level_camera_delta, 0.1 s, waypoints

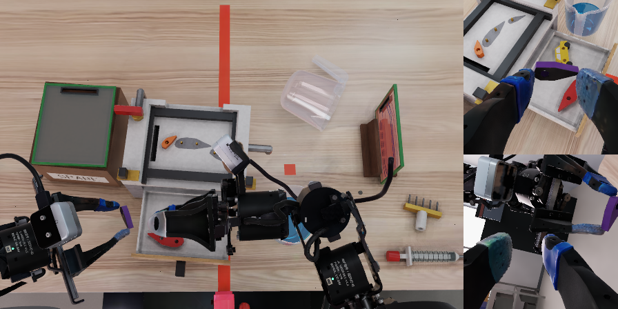R -92 621 107, -100 4 -6, 2 95 32, 22. L -148 691 123, 83 42 36, 38 6 -92, 31. Camera 896, 0 96 29, 100 0 0

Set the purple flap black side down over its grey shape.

R491498501497500503501 L496486492511507488490
